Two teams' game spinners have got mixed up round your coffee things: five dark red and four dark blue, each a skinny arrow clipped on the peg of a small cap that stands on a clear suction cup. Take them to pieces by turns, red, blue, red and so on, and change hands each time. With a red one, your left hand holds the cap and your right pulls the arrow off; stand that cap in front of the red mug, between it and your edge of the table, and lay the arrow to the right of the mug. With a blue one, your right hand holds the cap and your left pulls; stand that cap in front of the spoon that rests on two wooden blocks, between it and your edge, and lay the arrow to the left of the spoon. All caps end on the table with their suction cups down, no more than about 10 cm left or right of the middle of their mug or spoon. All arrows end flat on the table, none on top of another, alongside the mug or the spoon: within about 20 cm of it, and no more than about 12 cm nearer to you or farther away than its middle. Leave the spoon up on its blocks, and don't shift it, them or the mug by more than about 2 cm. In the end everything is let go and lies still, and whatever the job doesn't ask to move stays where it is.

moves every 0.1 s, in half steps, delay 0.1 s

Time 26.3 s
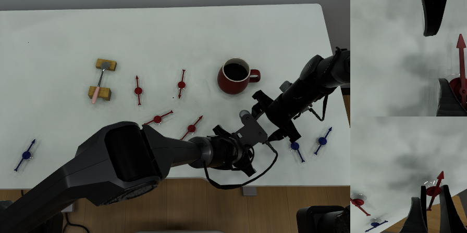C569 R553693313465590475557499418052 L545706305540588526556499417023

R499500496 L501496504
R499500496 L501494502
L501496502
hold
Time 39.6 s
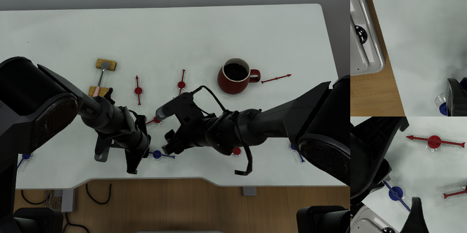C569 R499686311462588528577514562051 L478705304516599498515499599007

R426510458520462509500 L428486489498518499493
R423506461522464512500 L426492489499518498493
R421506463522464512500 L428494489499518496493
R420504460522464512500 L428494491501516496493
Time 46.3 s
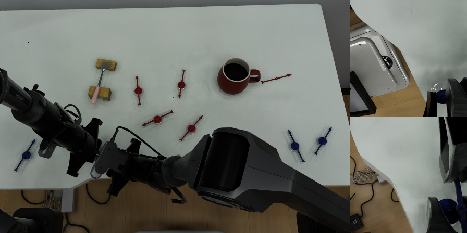C569 R455704297435571528539499592022 L450701300516599494535500594008

R500510500 L477494510
R500522500 L454488519
R498524501 L436486537
R493520502 L433486549501502502493
R489508503 L445490568
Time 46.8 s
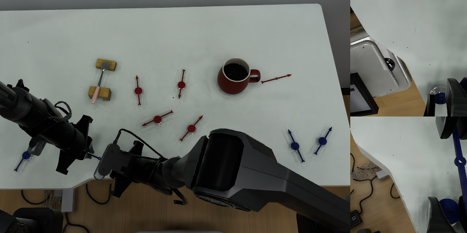C569 R456709297437572528539499592022 L443699302516598492535501594008

R489502503 L453492583503504503493
R489496503501500504516 L459496586503504503493
R491494504501500504516 L459500584
R491494502501500504511 L460504580499502504493
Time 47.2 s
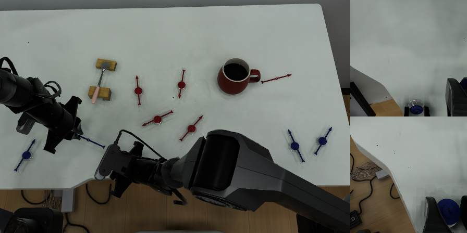C569 R456710297436572528539499592031 L436697315515599495537499593008

R489494501 L460504580499502504493
R498470499 L460504580501502504493
R509450496497502503500 L460504580
R523442500485512500500 L460504580501502502493
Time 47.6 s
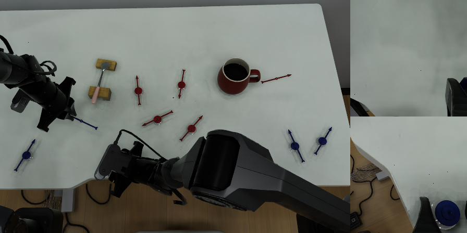C569 R456708297436571528540499592037 L429697330513599495539499592008

R530446504474522497500 L460504580
R543466511467528491514 L459502578499502504493
R555482521466532489514 L458502580499504504493
R560490524466534487507 L458502580
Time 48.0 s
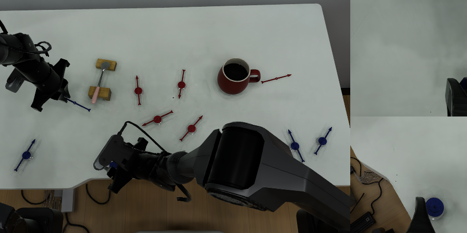C569 R460700298439575527550510586047 L424697342512599495541499591008

R562492525466536487500 L458502580501502502493
R562494525468538487500 L459504578501502502493
R560494524468538489500 L459506578
R560494524470538490500 L460522574501504502493
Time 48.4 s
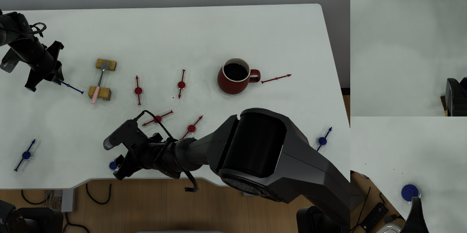C569 R469698303450583524569522569051 L418697357511599496542499591008

R561492527470542490500 L461536568501504504493
R562492525472540488500 L469554554
R562492525472540488500 L475566539501504502493
R562492523472542488500 L483560525
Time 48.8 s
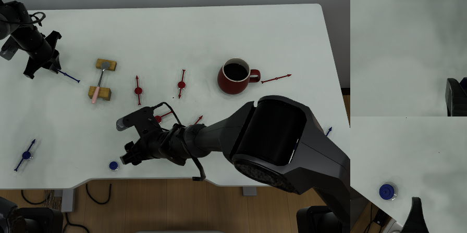C569 R476697307457588522582527551051 L414703365509599496543500590008

R562492523472544488500 L488550515
R563492521472544488500 L489536511
R561492520474544489500 L489528511
R560490522476542489500 L488518513504500501514
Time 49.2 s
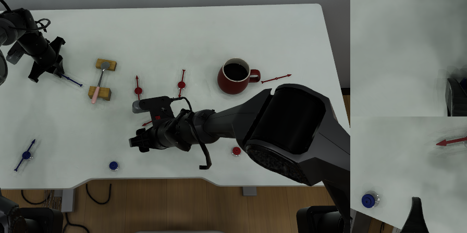C569 R485696311467593518593528525051 L413711366509599494544502590008

R558490524476542489500 L490510514506500502514
R558488524476542489500 L490506514506500502510
R554486523478544490500 L490504514
R552484524478544490500 L491478512508502502500
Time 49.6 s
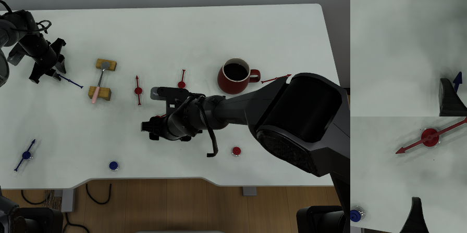C569 R494695315476596514597524499051 L413712366509599494544502590020

R552484524478546490500 L491454510510502503500
R554484525480544491500 L501432502515510504500
R554484525480544491500 L514420495522518504500
R554484523482544489500 L538434483522528504531
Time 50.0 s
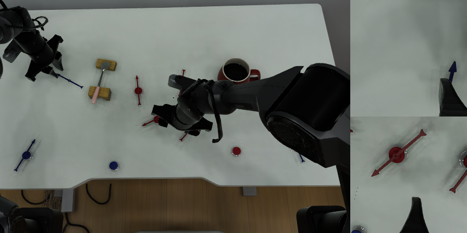C569 R501693319484598508594518472051 L413705365508600497546499589020

R552484522482546489500 L557452474519534505531
R549490519482542489500 L566474470517536505518
R542494515484536490500 L561486473514532504500
R534498513486530490500 L549492480512526503500
